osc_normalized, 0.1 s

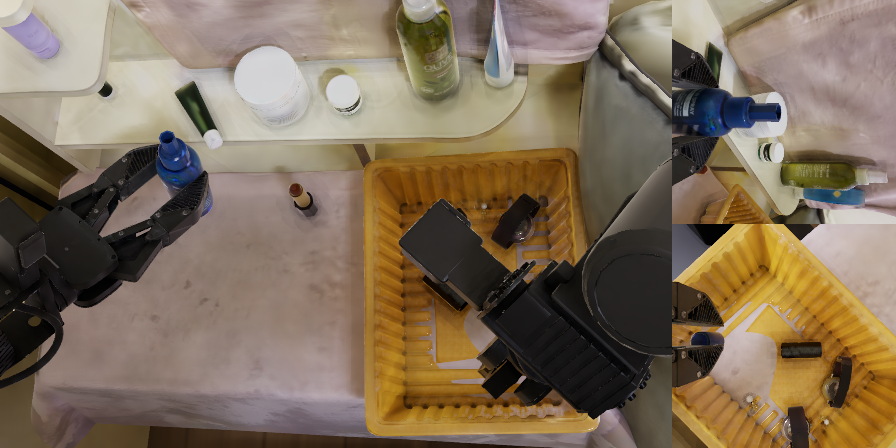R 266 -196 80, 8 17 -98, 75 -66 -5, 18. L 420 114 147, 76 -54 -36, -62 -78 -12, 41. Camera 144 -202 866, 29 21 -93, 6 -98 -20

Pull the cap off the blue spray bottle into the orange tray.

[0.005, -0.007, -0.037, -0.012, 0.004, -0.004, 0.93, 0.005, 0.059, -0.009, -0.030, -0.014, 0.034, 0.49]
